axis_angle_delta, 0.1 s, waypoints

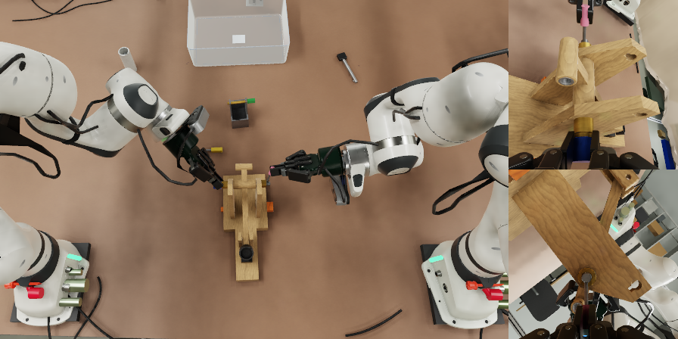R 208 -55 187, -11 98 -14, -81 -1 58, 9. L 186 91 162, -54 -61 -58, -74 1 67, 20. Camera -239 -15 1154, 42 1 -91, 0 -100 -1

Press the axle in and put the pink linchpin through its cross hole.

right position: -0.5 0.2 -0.1; rotation: -0.75 -0.13 0.64 8.1; gripper: 0.0
left position: 0.0 0.5 -0.1; rotation: -0.02 1.00 0.01 13.1; gripper: 0.0
